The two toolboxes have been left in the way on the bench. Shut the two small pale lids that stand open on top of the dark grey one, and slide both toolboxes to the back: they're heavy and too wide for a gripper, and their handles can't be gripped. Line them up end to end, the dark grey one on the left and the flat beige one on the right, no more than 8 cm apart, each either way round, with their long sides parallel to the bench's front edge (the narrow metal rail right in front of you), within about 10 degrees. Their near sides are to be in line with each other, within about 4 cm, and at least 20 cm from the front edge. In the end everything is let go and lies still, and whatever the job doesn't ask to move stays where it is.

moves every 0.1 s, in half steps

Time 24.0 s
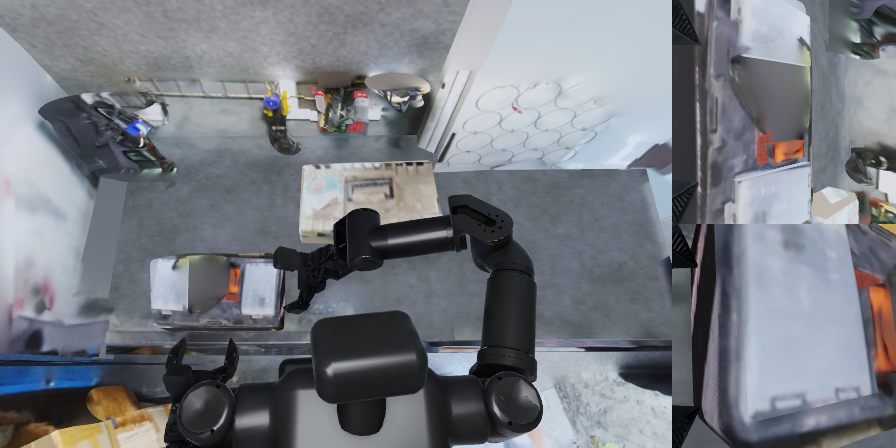C571 R463793303443581486500517599103e576703308 L424768274501557582600501499104e437672161

R486492497 L504504493
R489492497 Le487494504
R490492498 Le487494504
R490492498
R489492497
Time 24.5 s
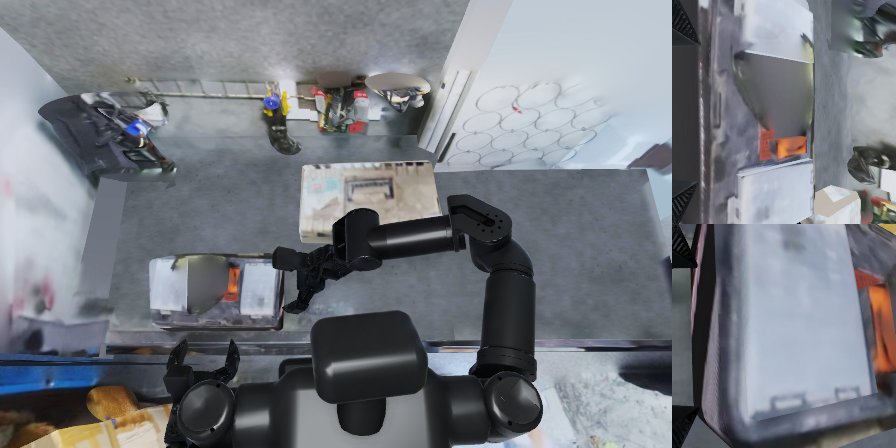C571 R463792302443581486500517599103e576703308 L424768274501557582600500498104e434672162

R490492498
R490492498
R490492498
R503488497 L499530499
R517486497 L499560499
R531486501 L501572504e450566506
R523492503 L501546507e446538513
R527490502 L507546510
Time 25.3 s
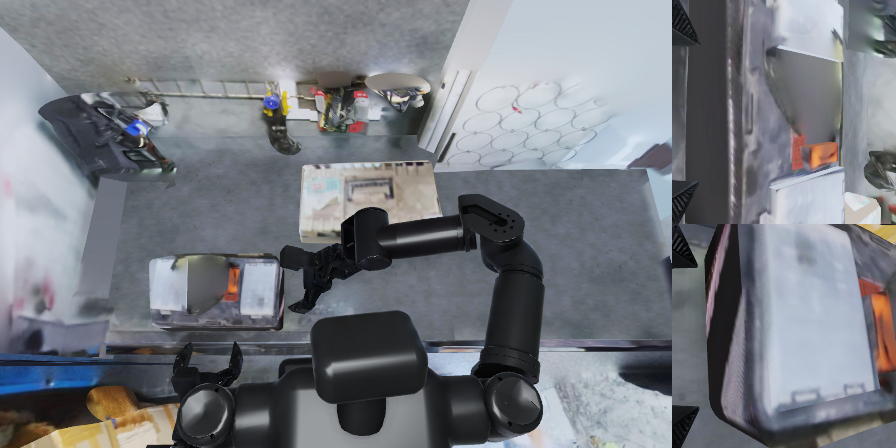C571 R467790302442580486500517599103e580702308 L424780273500558582600500499104e428680163

R538484499 L504560513
R534486503 L503550514
R538478502 L502528528e473542512
R548466501503500500500 L502520537e469538516
R555458502 L505510543
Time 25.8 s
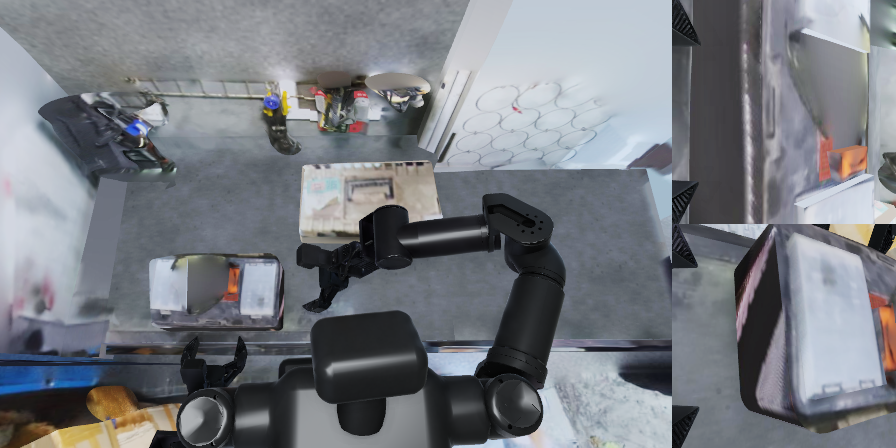C571 R478784302441580487500516599103e592696305 L424791278501558581600500499104e422693166

R554454501 L502502542
R554452504503502500500 L502494548500500500500
R552452505 L503494550
R554456504503500500500 L505484562503502500500
R555456505506500500500 L504484565500502500500
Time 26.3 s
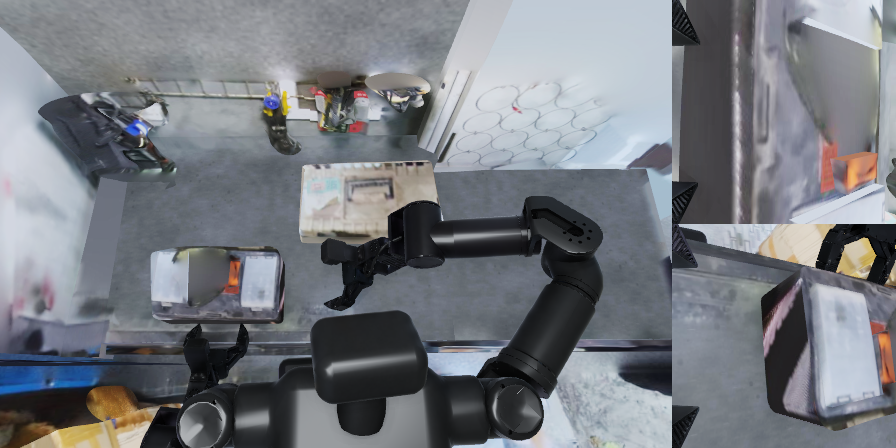C571 R492773302441580488500515599103e605688299 L424794287500562578600500500105e418700169

R558462505 L503482572500502500500
R561464505503502500500 L504482576501502501500
R562470507503504500500 L503480581501502501500e478560535
R500500500500500500500 L500500500
R500500500500500500500 L500500500500500500500
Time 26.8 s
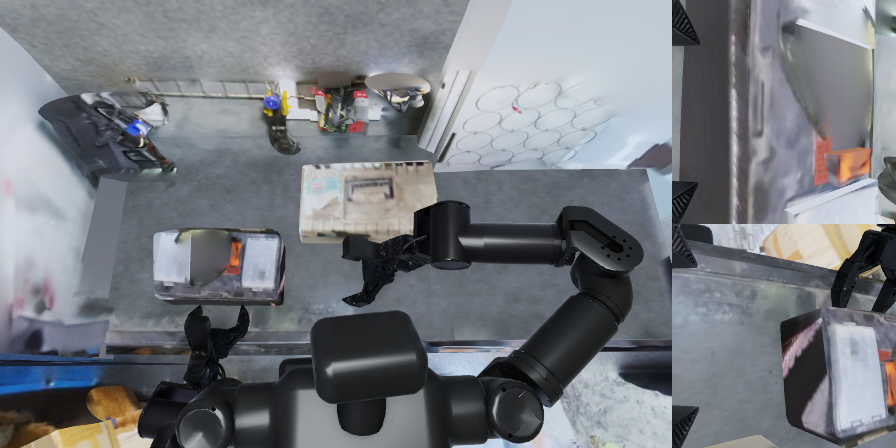C571 R502767304441580491502512599103e615684292 L424791297501562579600500499105e414707173

R509496495 L498534472486496497500
R513496504 L500500508
L500494506
L500496503
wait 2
L503486506490502501500
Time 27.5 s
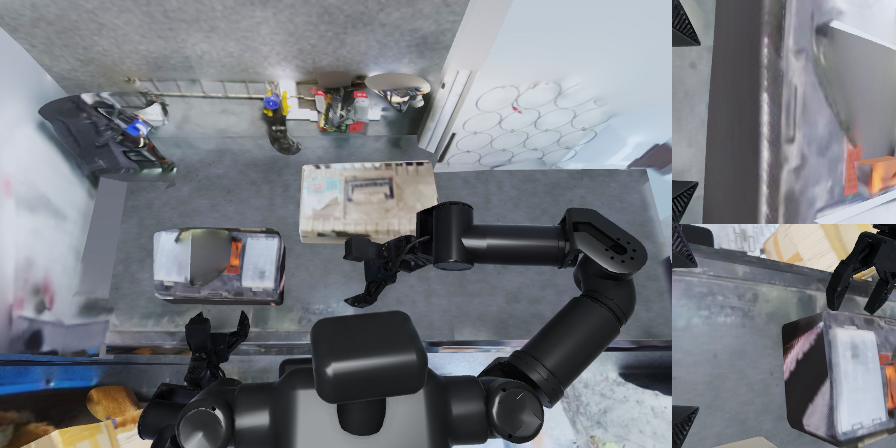C571 R503767303441580491502512599103e616684291 L424796293500567574600499501104e414707173

L504474507477506502500
L504462521483508503500
L501464530490506504500
L499474531496502504500
L501476538
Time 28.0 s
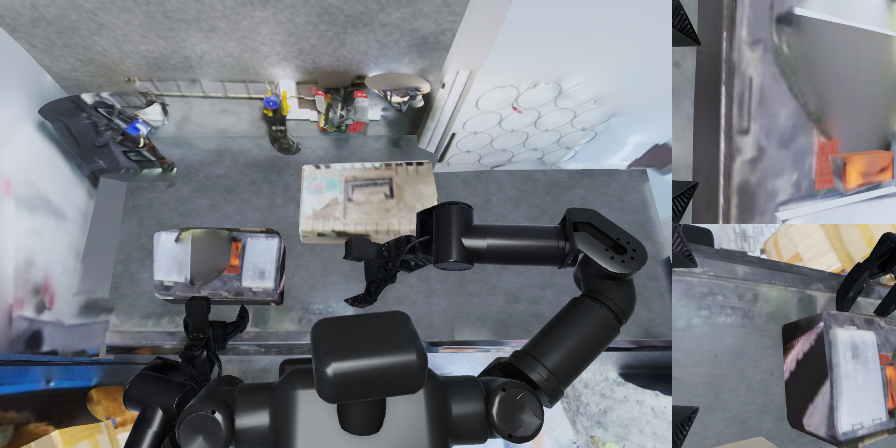C571 R503767303441580491501512599103e616684291 L425791295501578563600500498104e406709179

L502484534500502500500
L502484537499502501500
L501478547501500501500
L500476552503500500500
L498476555501500501500
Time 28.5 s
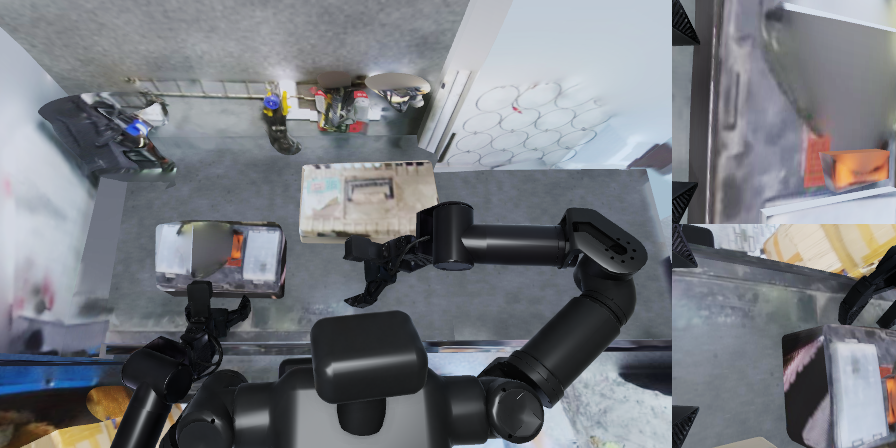C571 R503767303441580491501512599103e616684291 L426790301502581559600499498105e401716188

L495478555
L496478559501500501500
L498480558499498501500
L499482562500500503500
L496482565501500501500
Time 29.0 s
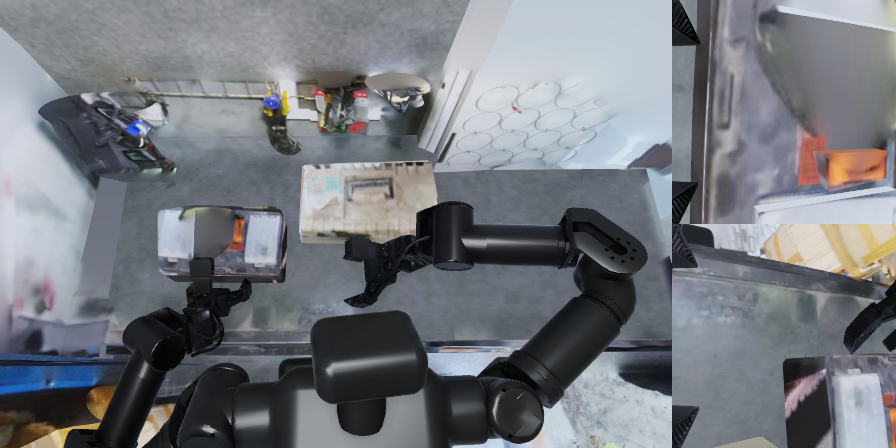C571 R503767303441580491501512599103e616684291 L427787313501584555600499498105e394723205

L497484564499498501500
L497486564497498503500
L495484566499500501500
L495484566499500501500
L493486548
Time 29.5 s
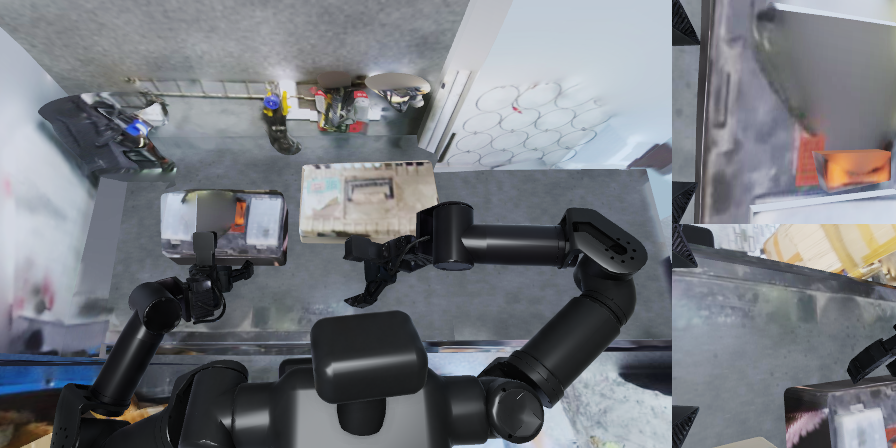C571 R503767303441580491501512599103e616684291 L427787324501587550600499498105e388724223

L492484544
L496488540500498500500
L495490541
L494488534
L494488528501498501500
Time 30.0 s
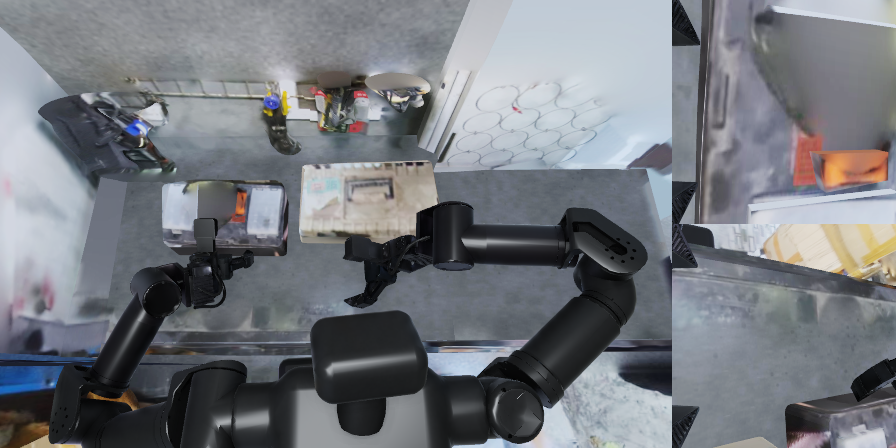C571 R503767303441580491501512599103e616684291 L427786330501588548600499499105e386723231

L497490525
L494490528501498501500
L495490527
L494490525501498501500
L494490525
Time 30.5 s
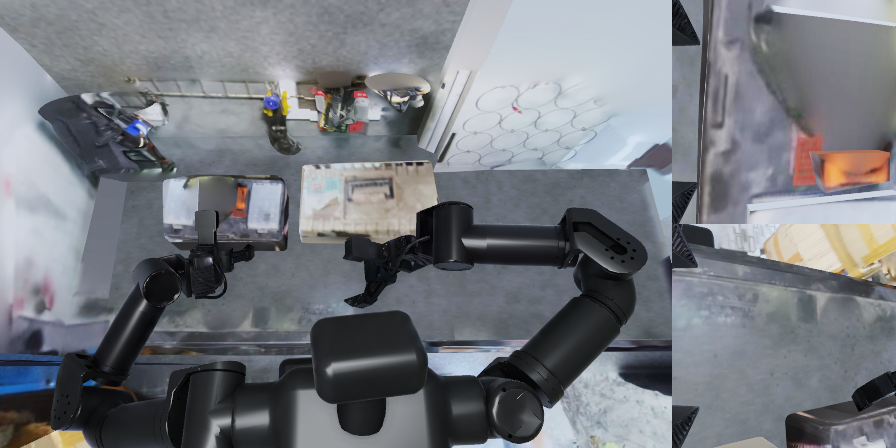C571 R503767303441580491501512599103e616684291 L427786334501588547600500499105e386723236

L495490521
L495492515
L494492511
L496494510
L496494510
L496494510
L494494508
L494494508
L494494508
R528492501 L495488486
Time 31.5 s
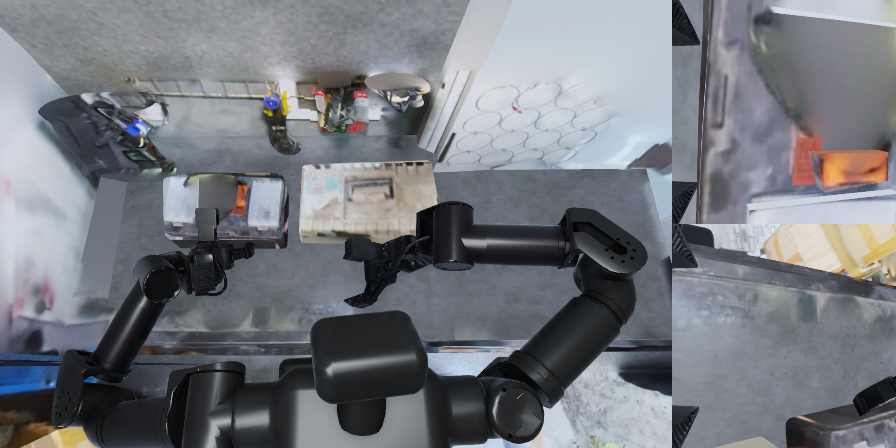C571 R504766303441580490501513599103e617683290 L427785335500588548600500499105e386723236

R557482501 L494482462
R558482508 L498490449
R558482508 L497490448
R565480504 L494480448
R558482505 L494480453
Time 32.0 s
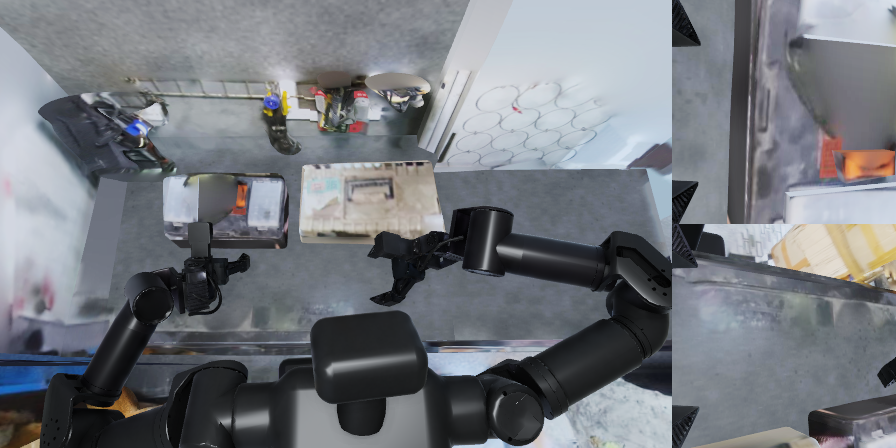C571 R519762303441580490501513599103e628681276 L426780324500587549600500500104e385720226

R558482505 L491472456
R561482505 L489464460
R555482508 L486466466
R530488505 L493482479
R524492505 L495484483
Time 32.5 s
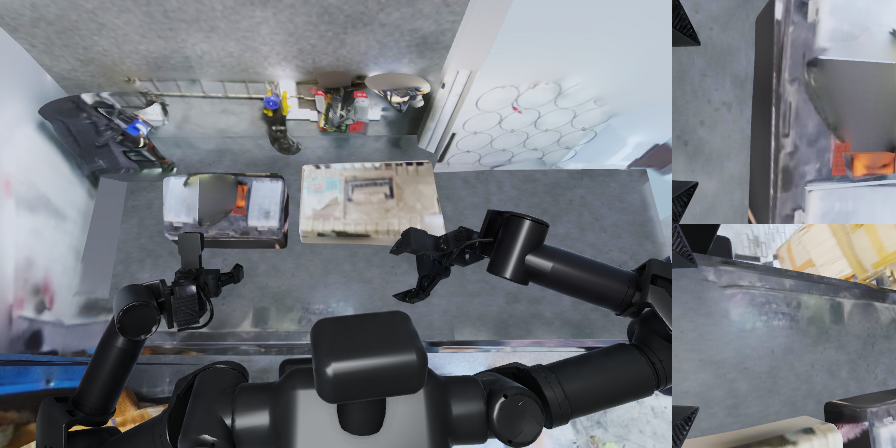C571 R531758304441580490501513599103e634681264 L424772317500588548600500500104e386718218

R527492502 L493480481
R528492503 L492480483
R523492503 L495486486
R517494503 L497488489
R514494503 L497490491
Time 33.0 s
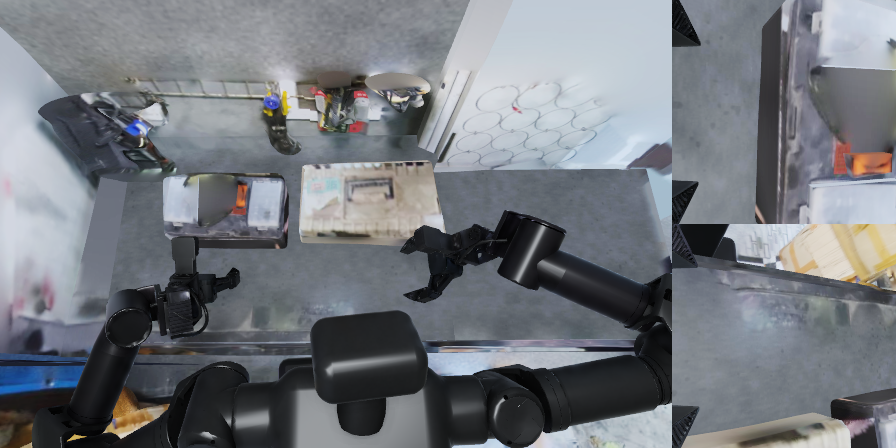C571 R537756304441580490501513599103e636682258 L423768313500588548600500500104e386718215

R511496503 L497492491
R510496502 L497492491
R510496502 L497492491
R511496503 L497492494
R508496503 L499496496
